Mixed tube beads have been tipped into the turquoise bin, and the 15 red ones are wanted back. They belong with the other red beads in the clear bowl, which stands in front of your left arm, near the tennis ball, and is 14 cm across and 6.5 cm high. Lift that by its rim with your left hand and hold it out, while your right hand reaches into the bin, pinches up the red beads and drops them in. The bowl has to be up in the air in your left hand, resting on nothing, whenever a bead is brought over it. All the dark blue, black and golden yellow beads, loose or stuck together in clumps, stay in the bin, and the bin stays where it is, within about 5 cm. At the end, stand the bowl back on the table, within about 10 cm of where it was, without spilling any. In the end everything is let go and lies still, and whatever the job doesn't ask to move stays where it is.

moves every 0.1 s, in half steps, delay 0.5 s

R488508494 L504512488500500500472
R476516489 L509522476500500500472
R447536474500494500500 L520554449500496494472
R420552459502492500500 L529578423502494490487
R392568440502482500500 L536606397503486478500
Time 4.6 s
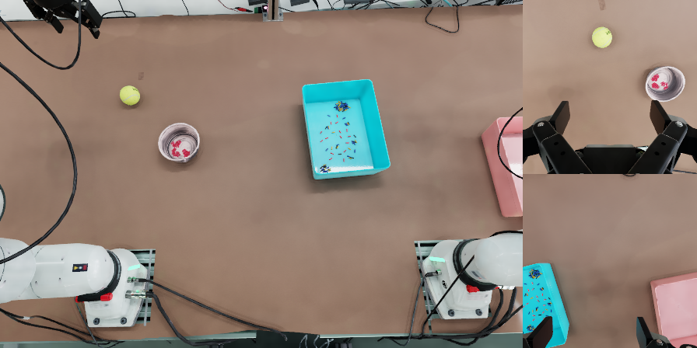C573 R641655394500600495598500481089e640601279 L382667390495600499598504483089e380601269

R377578423504474500500 L539624377503480470500
R373586413506464500500 L535638373503474462500
R377590409506458502500 L527644375504472458500
R383594409506450502500 L523650383504472458500
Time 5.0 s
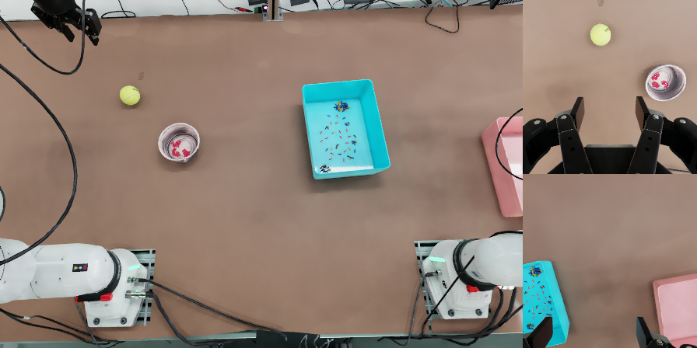C573 R637658393500600494599499484089e640601278 L383672388496600498599504483061e380600268

R389596412506444502500 L520652393504474460500
R391598418506442502500 L522656405505480468500
R391600420506442504500 L523656417505484474500
R391602424506444504500 L527646433505492484500
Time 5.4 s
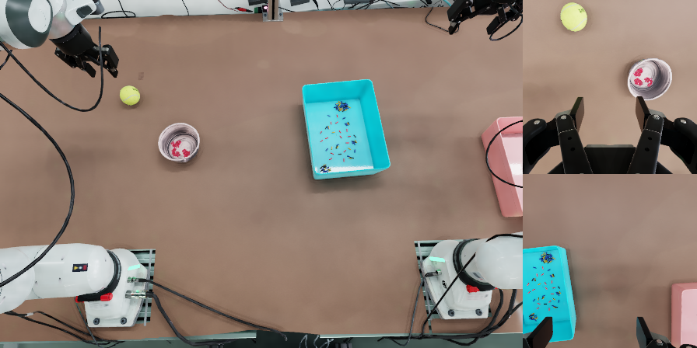C573 R617671386500600494600500498089e638599272 L389691374511599497599489492061e380598258

R393604426506448504500 L530638449504496490500
R397606428504456504500 L529620469
R399608432504462504500 L529606485
R408606444502474504500 L524580497
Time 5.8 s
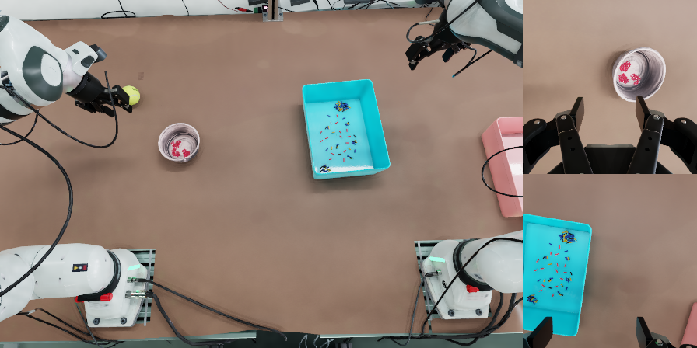C573 R598686375501600496597500526089e636598266 L392716360530595500595470506061e379598253

R416604455500484504500 L520560503
R431590467500492504500 L514534507
R441578476 L510514508
R457558484 L508502510
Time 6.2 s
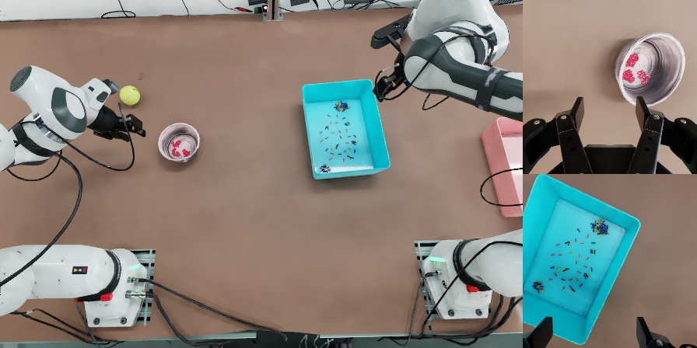C573 R581703365502600498587499549089e634598265 L395736351535594502593465509061e379598257

R468540489 L508496512
R482522493 L510496512
R490508498 L510496512
R494500500 L508496510
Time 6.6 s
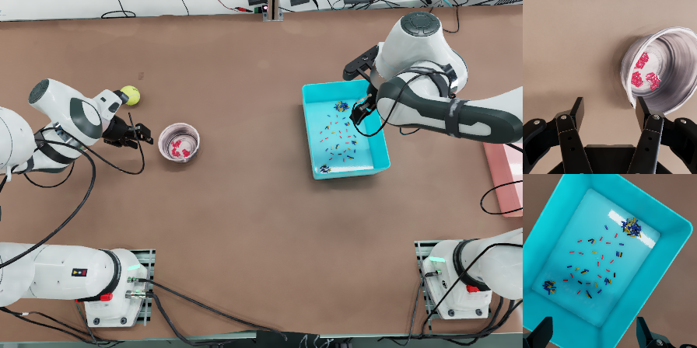C573 R568718357501600499581500558089e631599268 L397746349535594501593465509061e380600266

R496498500 L506498506
R496498500 L502500504
R496498500
hold
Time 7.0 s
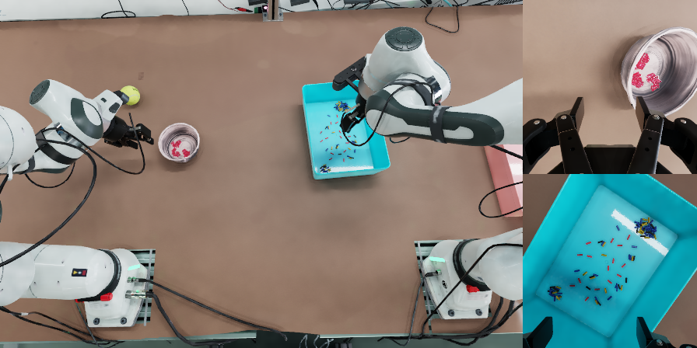C573 R564725355500600498581501559089e628600272 L397746350535594502593465509061e380600266

hold
hold
hold
hold
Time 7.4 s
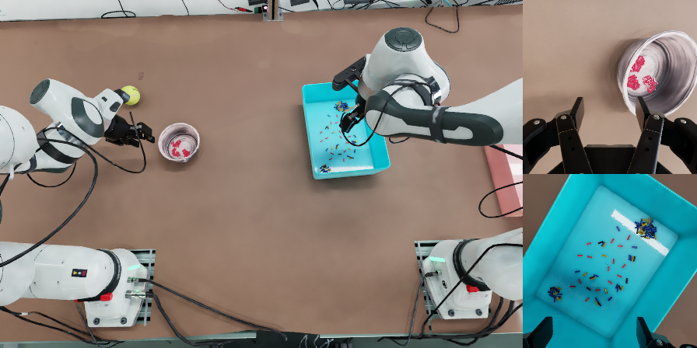C573 R564725355500600498581501558089e628600272 L398745351536593503593464508061e380600266

hold
hold
hold
hold
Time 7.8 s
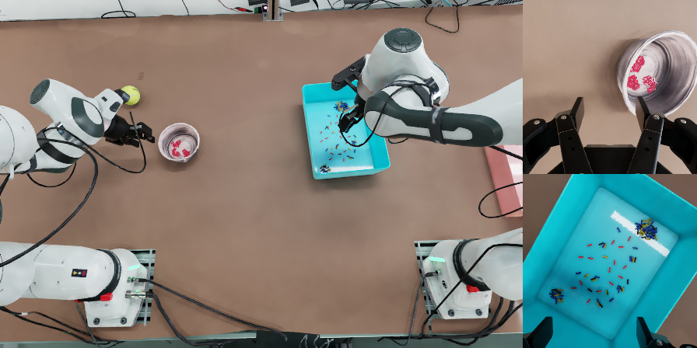C573 R563725355500600498582501557089e628600272 L398746351536593503593464508061e380600266

hold
R504498500500500498460 L510504504
R504498500500500498460 L518508509
R502498500500500498460 L534526513
R502498500500500500460 L543544518
R502498498500500500461 L543556514
R502498498500500500469 L536562509
R502498498500500500482 L526554507
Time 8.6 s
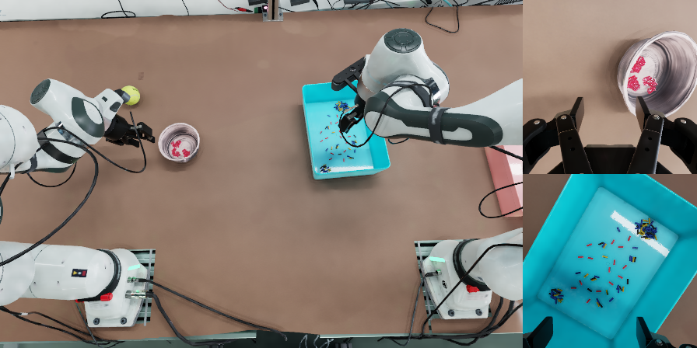C573 R563725355500600499582501557080e628600272 L399746351536593503593464508061e380600267

L516540507
L512522504
L508510504
L508502502500500500460
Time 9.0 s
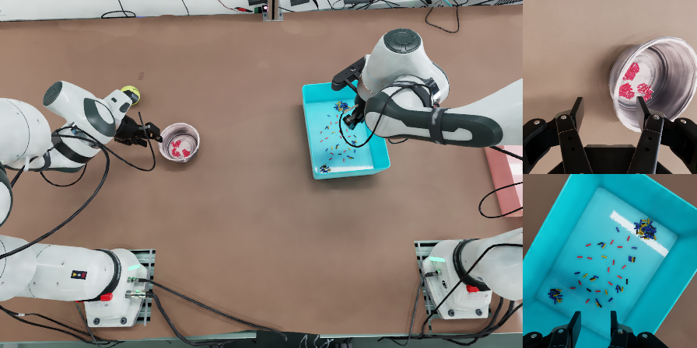C573 R563725355500600499582501557027e628600272 L404751353536593503593464508061e382602273

L506498500500500500460
L506496500500500500460
L506496500500500500460
L506498498500500500471
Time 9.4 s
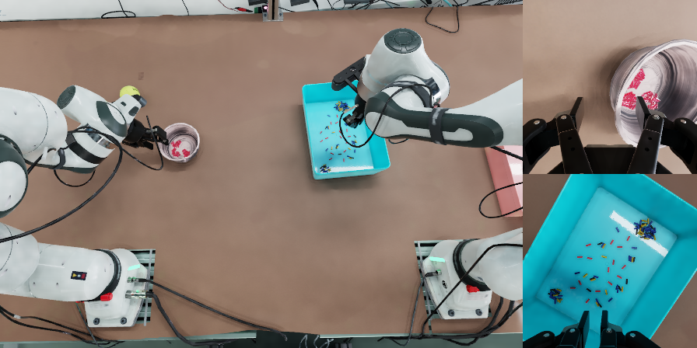C573 R563725355500600499582501557017e628600272 L406757354535594502593465508061e384604280

L506498498500500500480
R502512512498504500500 L504498498500500500490
R503524522498506500500 L502498498500500500495
R503558536498528500500 L502486498500500500495
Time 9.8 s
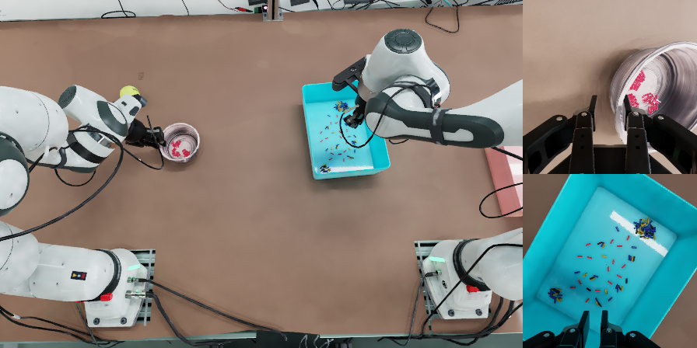C573 R564725355500600499582500557017e628600272 L406758354535593502593465508025e384604281

R502594548498550500500 L502476498500498500495
R500620554500570500500 L518454499
R498634556498582500500 L534432499
R498638554498582500500 L572420499
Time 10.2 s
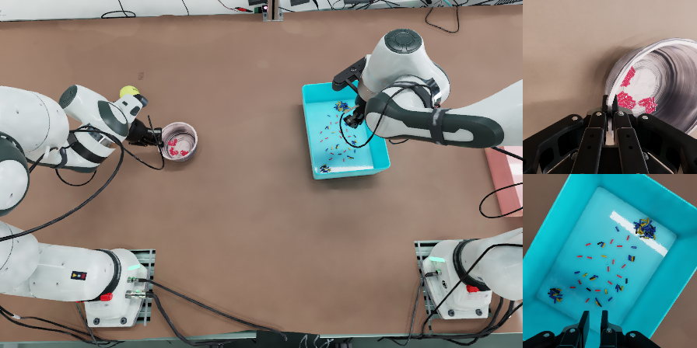C573 R564725355500600499582500557017e628600273 L407758354536593502593464507006e384604281

R498634556498578500500 L602414496
R498618554500558500500 L628428493
R498604552500538500500 L642442492
R498584544500518500500 L646460494
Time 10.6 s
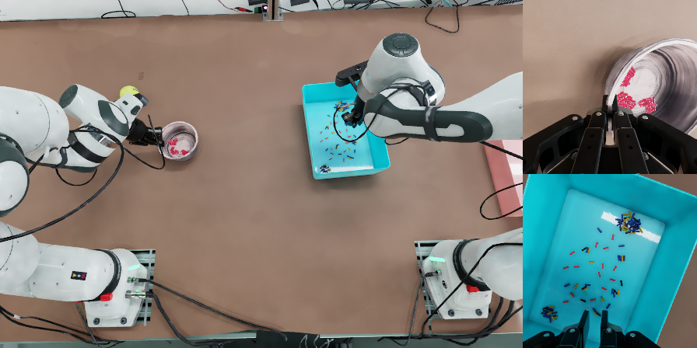C573 R566734359500600499594500534017e626602278 L408756355536593503593464508006e384604279

R499570538500508500500 L646472500
R495556532 L644482508
R493548526 L644492512
R491542522 L645500516
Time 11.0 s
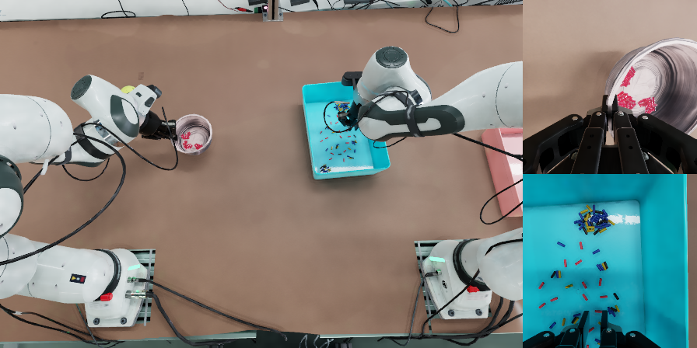C573 R568751364500600499600500497017e621608290 L424747355536593504593463509006e386602273

R491538520 L649506520
R491534520 L647508522
R491534520 L647508524
R493532520 L633508523
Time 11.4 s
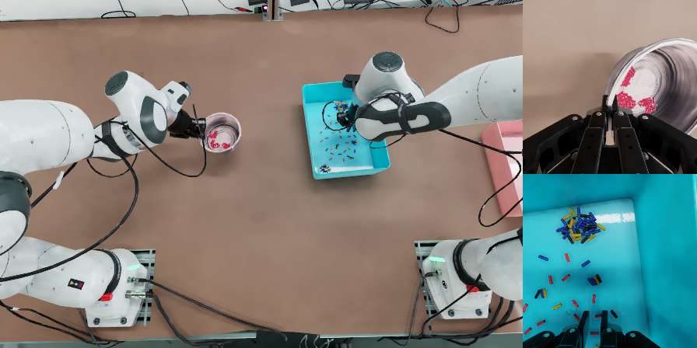C573 R569759367499600498600500492017e619612296 L448741354537593503592463508006e391602272

R493532518 L621508523
R493532518 L599508524
R491530518 L579506523
R491528518 L555504524
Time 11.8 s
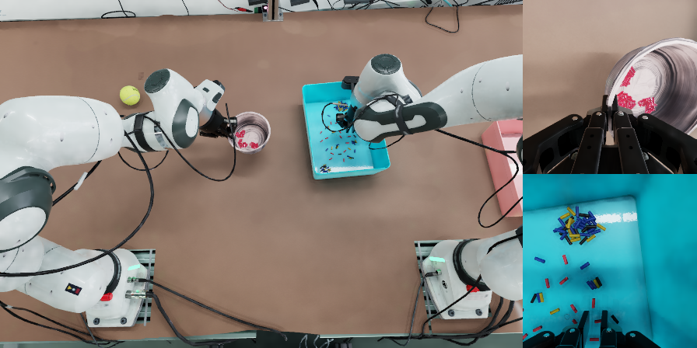C573 R569761367499600498600501492017e618613298 L471741354537593502593463508006e397605278

R491528518 L537502523
R493528518 L517502521
R493528518 L505500518
R493528518 L495500516
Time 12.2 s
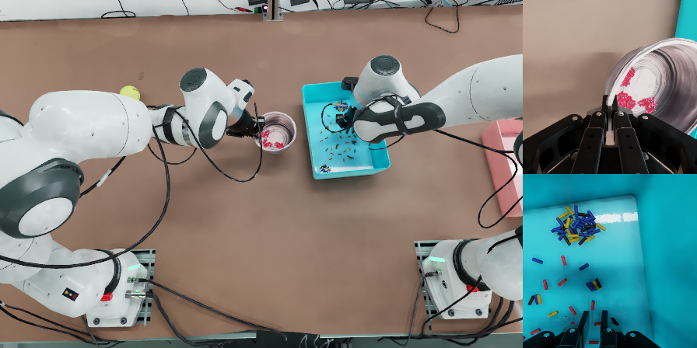C573 R569763367499600498600501492017e617614299 L490742354537593502592463508006e404610283

R493528518 L493498514
R491528518 L494498512
R491528518 L494498512
R491526518 L496498510
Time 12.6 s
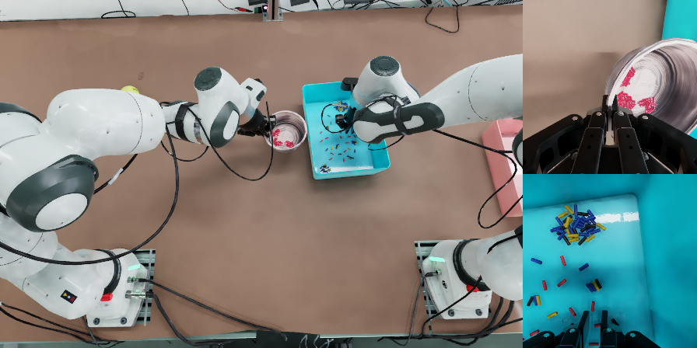C573 R569763367499600498600501492017e617614299 L497742355538593502592462508006e408613286

R493526518 L496498504
R493524518
R493524518
R493522516
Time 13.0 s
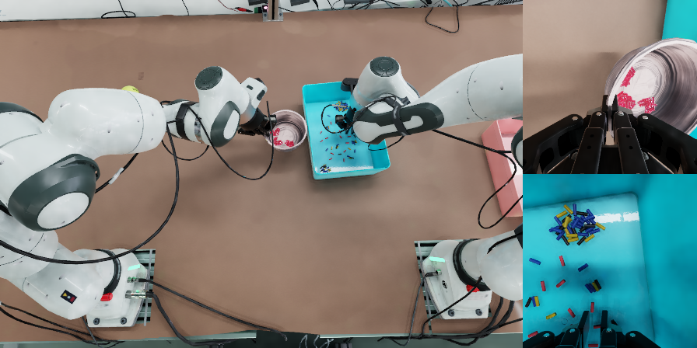C573 R569764367499600498600501492017e617614300 L497742356537593502593463508006e408613286

R494518512
R496510506
R498508502
R500500500
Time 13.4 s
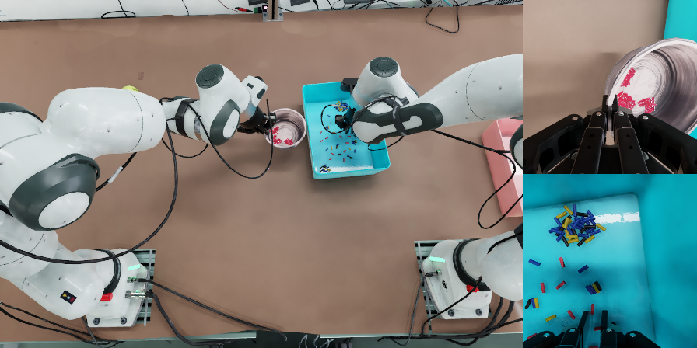C573 R569765368499600498600501492017e617615300 L496742357536593503593464508006e408613286

hold
hold
hold
hold
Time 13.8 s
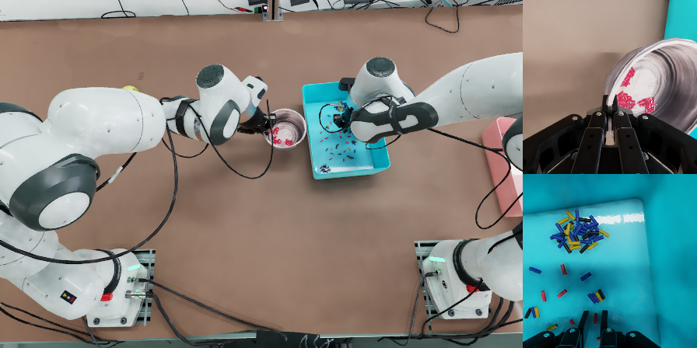C573 R568767369500600499600500492017e616617302 L496742357535593502593465508006e408613286

hold
R502500498500500500483
R502502498500500500483
R502500498500500500483
R504500498
R502486496
R500472496
R494436492
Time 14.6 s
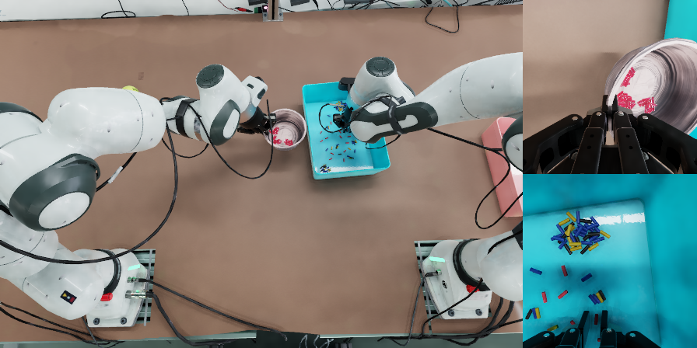C573 R568767370499600499600500492010e616617302 L496742357535593502593465508006e408613286

R488400488
R475356479
R461326468
R440316460498500506498
R422320453498500512498
R396348448495502522498
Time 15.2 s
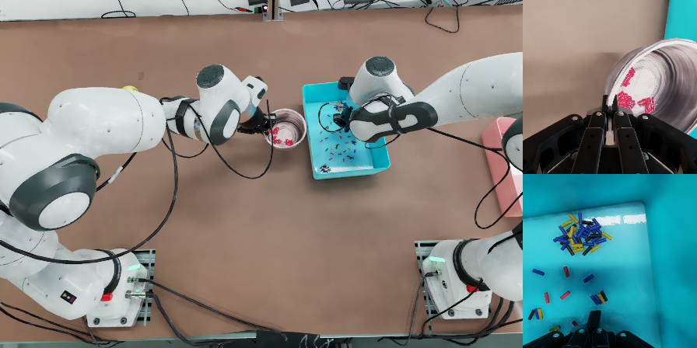C573 R567765370500600499600500492002e616616301 L496742357535593502593465508006e408613286

R378374447493502530498
R358420448491500538498
R346454452490498542498
R347496460492496540498
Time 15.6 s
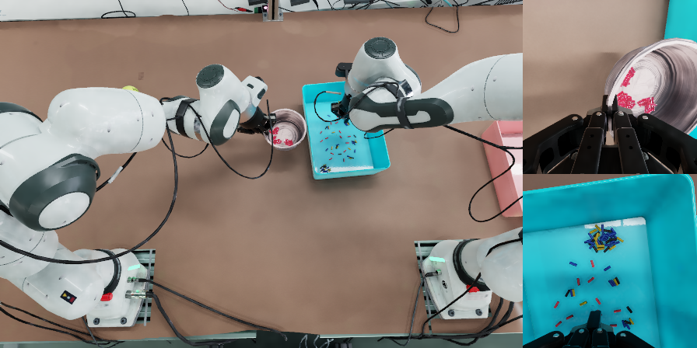C573 R561745370500600500600500492002e619609292 L496742357535593502593465508006e408613286

R351530470495496538498
R375556479495496530498
R396568486493496524498
R426556491495496518498
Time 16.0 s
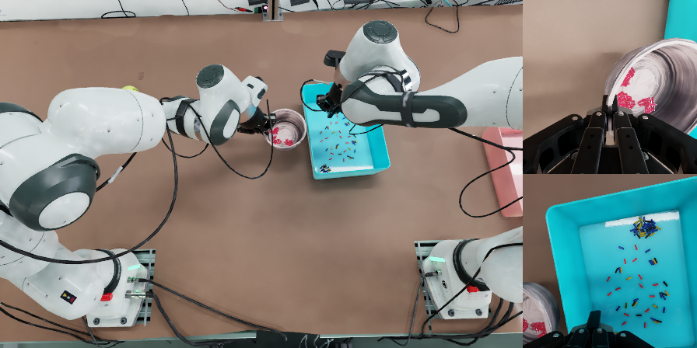C573 R542728364487599499599513490002e620606285 L496742357535593502593465508006e408613286

R446538496495498514498
R464512497498498510498
R474492495498496508498
R480480495498496508498
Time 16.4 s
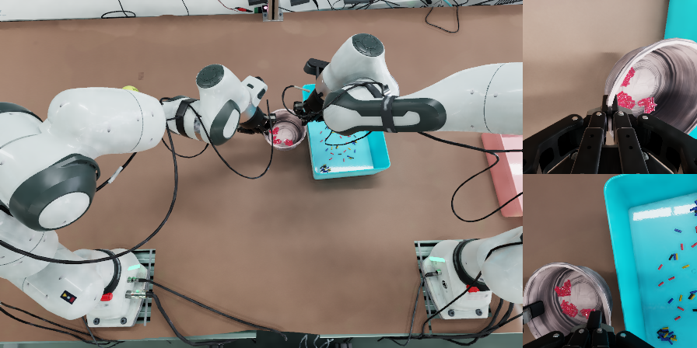C573 R523732359472596498595528490002e615609288 L496742357535593502593465508006e408613286

R484476493498496508498
R486480493498496508498
R488482492498496506498
R490484492498498506498
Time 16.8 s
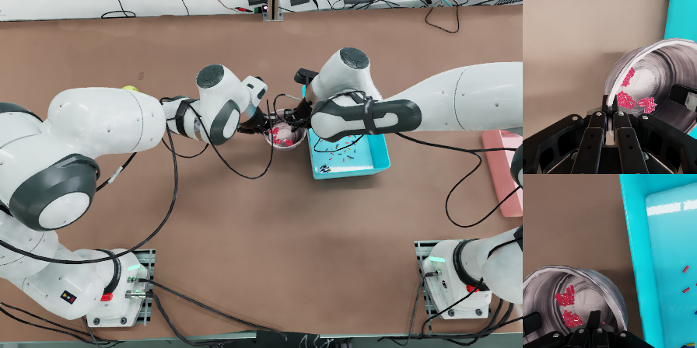C573 R517742359469595497595531490002e611614294 L496742357535593502593465508006e408613286

R496486492
R500490494
R506492496
R508492496
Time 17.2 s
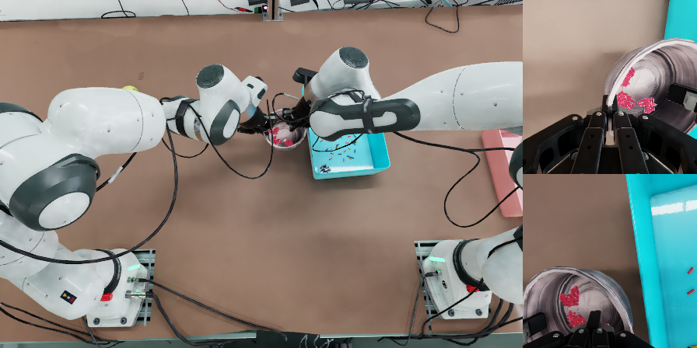C573 R516741359467594497594532490002e611614295 L496742357535593502593465508006e408613286

R508494496
R508496496
R506500496
R506502496
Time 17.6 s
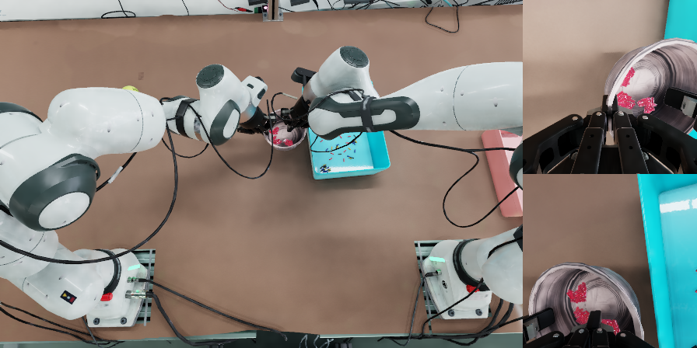C573 R514740359465594496593534491002e611614294 L496742357535593502593465508006e408613286

R504504496
R504502496
hold
hold
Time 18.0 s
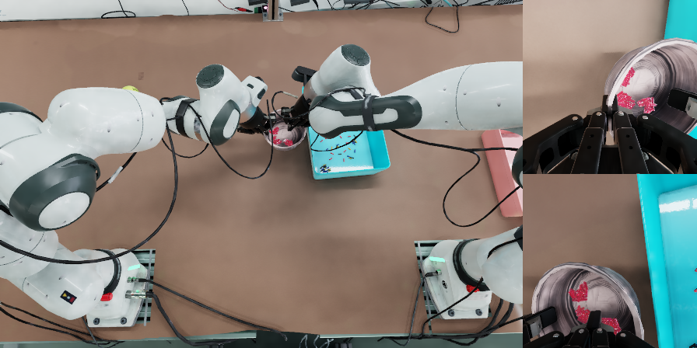C573 R514738359465594496593535491002e611613294 L496742357535593502593465508006e408613286

hold
hold
hold
hold
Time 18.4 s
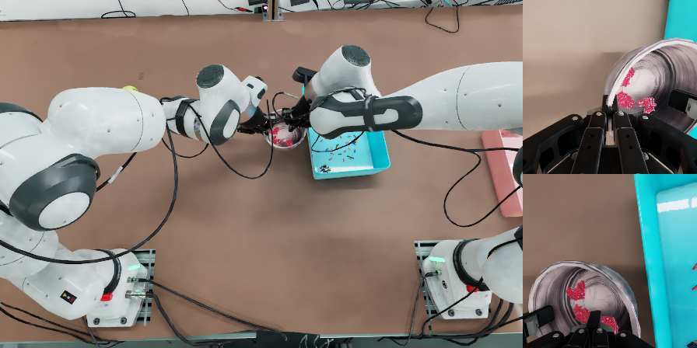C573 R515739358465594495594534491002e611613294 L496742357535593502593465508006e408613286

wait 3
R498502502500500500516
R498500502500500500516
R504488504500500500516
R512476508500500498505
R537448517502496492500
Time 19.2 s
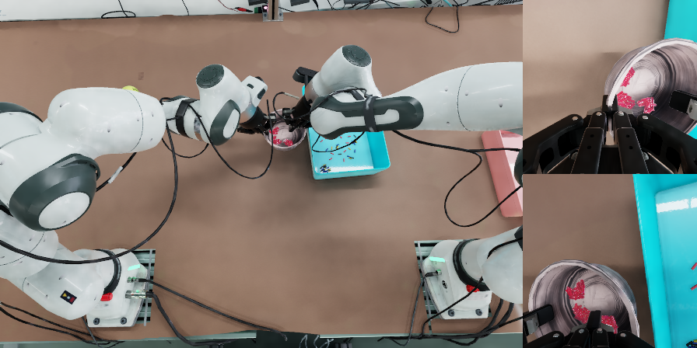C573 R515739358465594495594534491002e611613294 L496742357535593503593465508006e408613286

R561424522501494486500
R603414536503488474500
R634412549507484462500
R656442564510482454500
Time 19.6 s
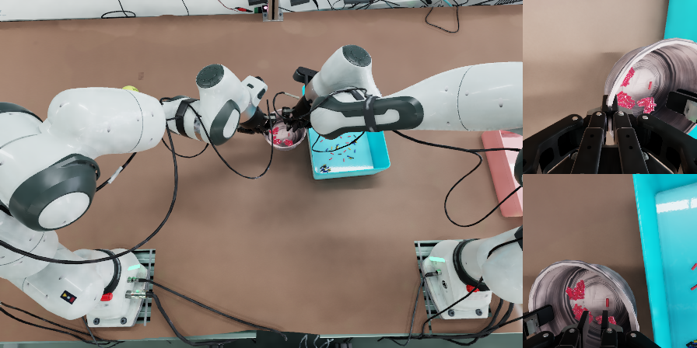C573 R515738358465594496593534490018e612613293 L496742357535593503593464508006e408613286

R661472574510482450500
R649528580508486456500
R633572585505488464500
R605614584503492474500
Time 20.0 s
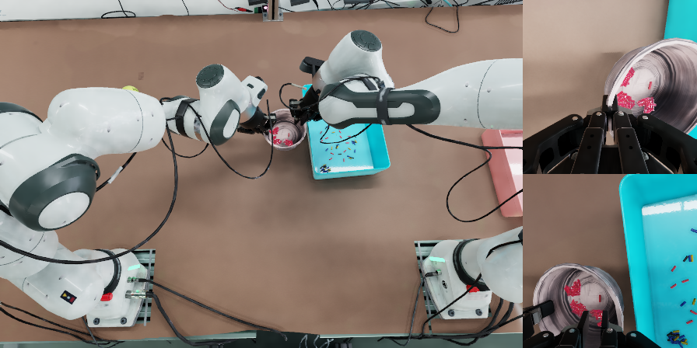C573 R523729361471595495595529494018e616609290 L496742357535593503593464508006e408613286

R583646581501494482500
R553658572502496488500
R533658565502496492500
R518638553504496492500
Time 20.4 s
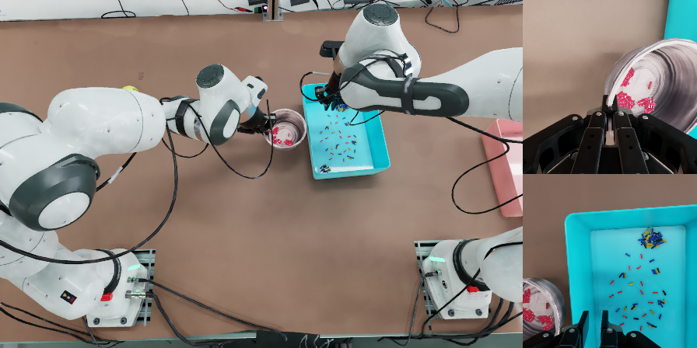C573 R546724370490600498600510502018e620607287 L496742357535593503593464508006e408613286

R508616544504496492500
R503588538504496494500
R501568534504496494500
R503550532504496494500
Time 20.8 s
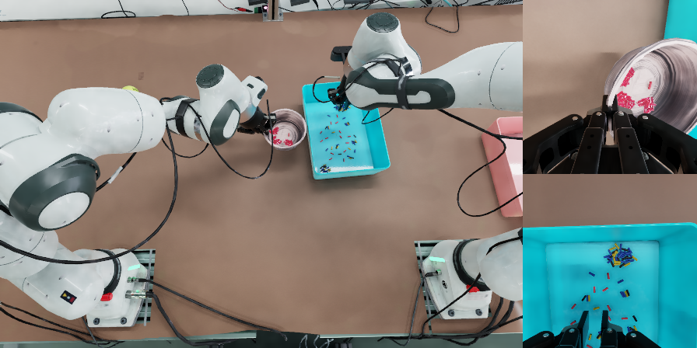C573 R559742378497600497600504504018e618612296 L496742357535593503593464508006e408613286

R505540530504496492500
R505532528504494492500
R505528528504494492500
R503526526504496492500
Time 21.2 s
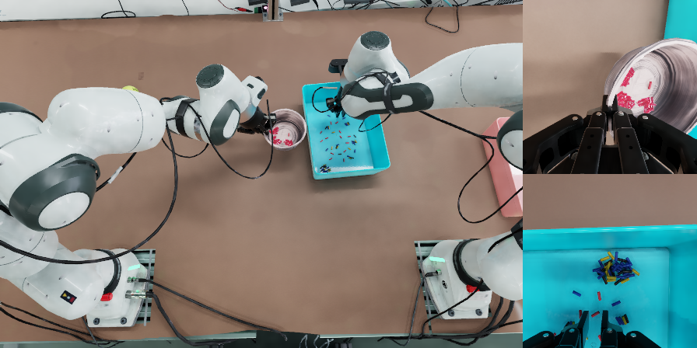C573 R560759380497600497600504503018e615619304 L496742357535593503593464508006e408613286

R505526526504496492500
R505524526504496492500
R505524526504496492500
R505522526504496492500
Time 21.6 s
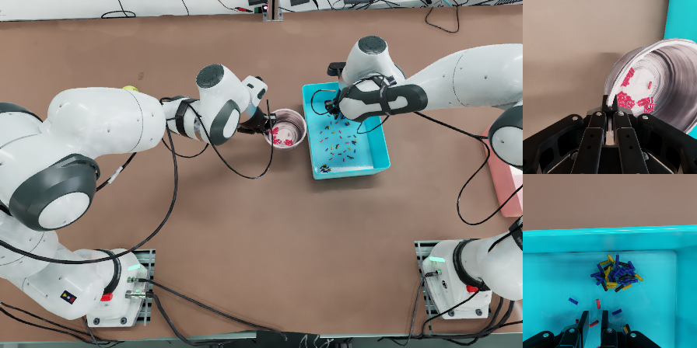C573 R560763381496600496600504503018e614621306 L496742357535593503593464508006e408613286

R503520526504496492500
R503518526504496492500
R505518526504496492500
R503518520504498494500
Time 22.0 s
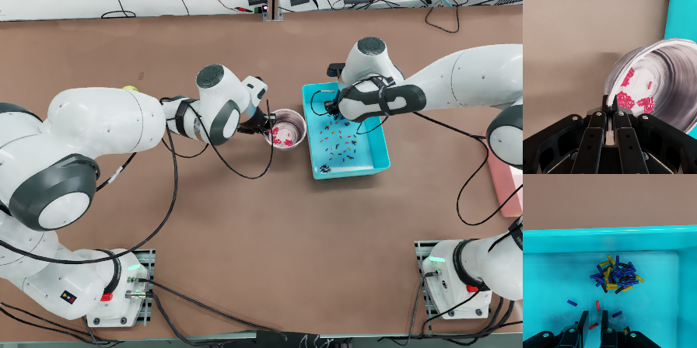C573 R560764381497600496600504503018e614622307 L496742357535593502593465508006e408613286

R501514514
R498508506
hold
hold
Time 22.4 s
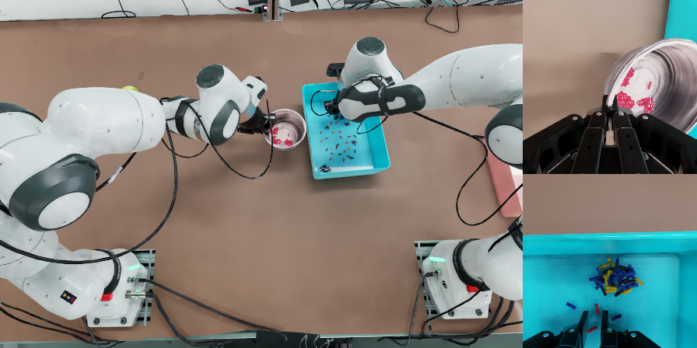C573 R560765382497600497600503505018e613623308 L496742357535593503593465508006e408613286

hold
hold
hold
hold
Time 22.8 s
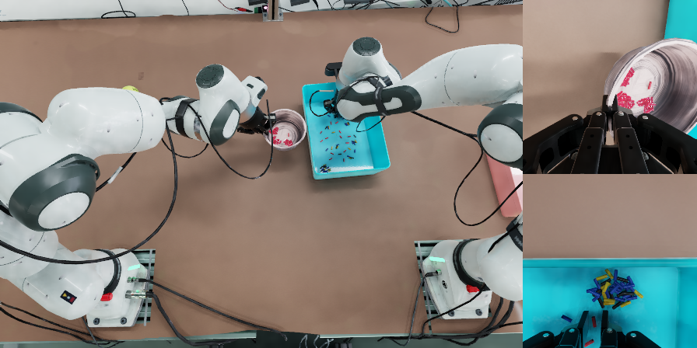C573 R561766385500600498600500506018e612624309 L496742357535593503593465508006e408613286

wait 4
R502502498500500500482
R502502498500500500482
R502502498500500500482
R504500496
R504484494
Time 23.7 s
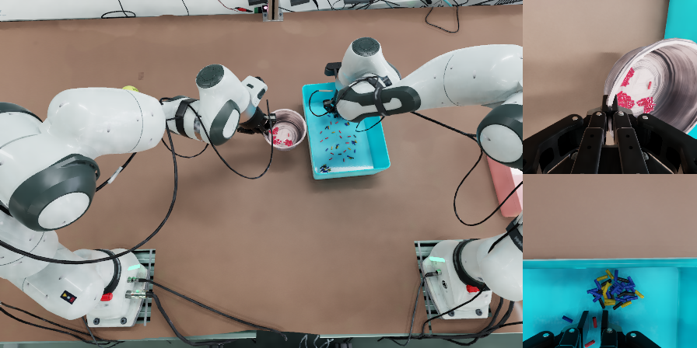C573 R560766385500600499600500505018e612625309 L496742357535593503593465508006e408613286

R504470494
R503434486
R501398480
R491354466498500506498
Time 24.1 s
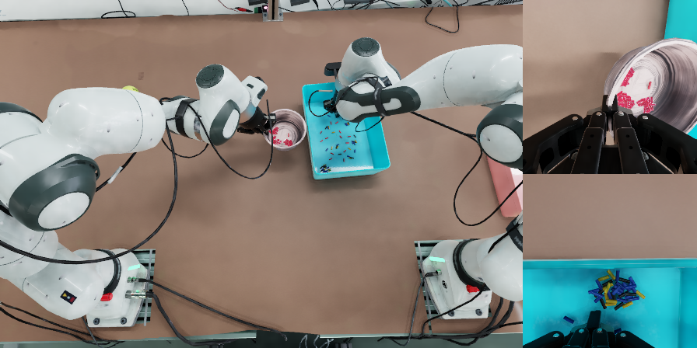C573 R560767385500600499600500505002e612624309 L496742357535593503593465508006e408613286

R482322451498500510498
R465312433495500518498
R451316416493500524498
R428344405493498530498
R410372402493496534498
R388418402493494534498
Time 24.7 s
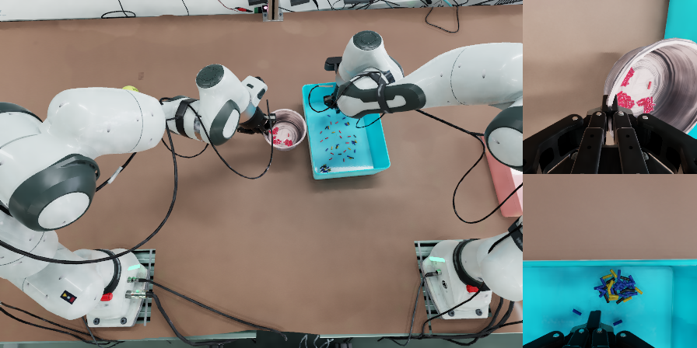C573 R559757385499600500600501505002e613620305 L496742357535593503593465508006e408613286

R374454407493494534498
R371498419495496530498
R375528427495496528498
R396550444495496522498
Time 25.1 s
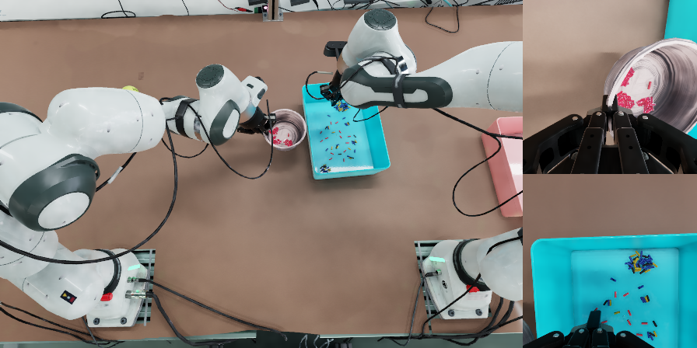C573 R548734378488599500599512504002e618611294 L496742357535593503593465508006e408613286

R414562457495496516498
R441552474496496512498
R459538482496498508498
R472512491498498508498
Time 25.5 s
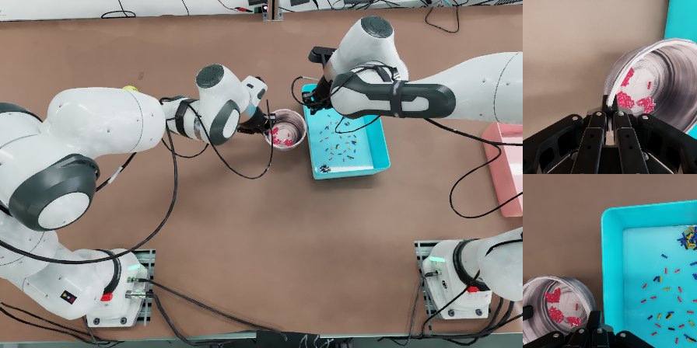C573 R529728366474596498596526504002e618608289 L496742357535593502593465508006e408613286

R478490495498498508498
R482480497498498506498
R482476497498498506498
R484476495498498506498
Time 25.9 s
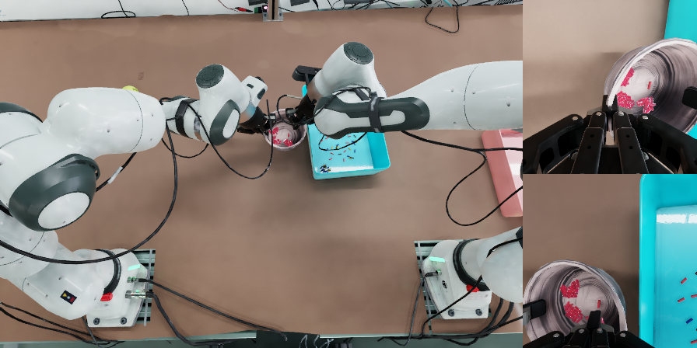C573 R518738359469595497595532505002e613612293 L496742357535593503593465508006e408613286

R486478493498498506498
R488482494498498504498
R494486494
R500490494
